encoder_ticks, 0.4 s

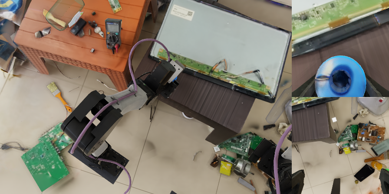R joints -13 74 90 -80 -6 -11, 271 -244 276, 45 0 -89, -1 -100 -1, 90. L joints -9 94 40 2 0 0, 378 139 26, 61 -10 -78, -16 -99 0, 47. Camera 53 29 1021, 21 14 -97, 56 -83 0
1900,2894,3072,1140,1981,1925,90,1940,3117,2508,2070,2045,2048,47

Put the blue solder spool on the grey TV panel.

1900,2894,3072,1140,1981,1925,90,1941,3114,2508,2072,2045,2048,42
